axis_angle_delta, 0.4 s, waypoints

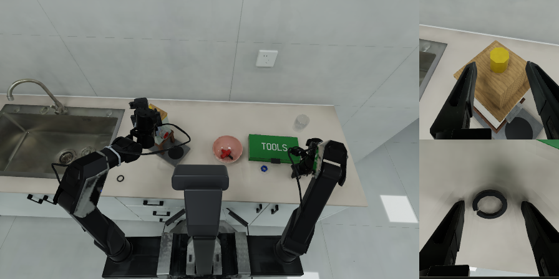R 302 -452 14, 1 -1 -100, 25 -97 1, 51. L 438 221 319, 92 18 -35, 19 -98 -1, 49. Camera -95 -14 981, 52 -1 -85, 0 -100 1

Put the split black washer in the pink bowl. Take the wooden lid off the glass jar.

right position: 0.0 0.0 -0.1; gripper: 5.1
left position: 0.6 0.1 -0.5; rotation: -0.92 -0.37 0.14 0.1; gripper: 5.0
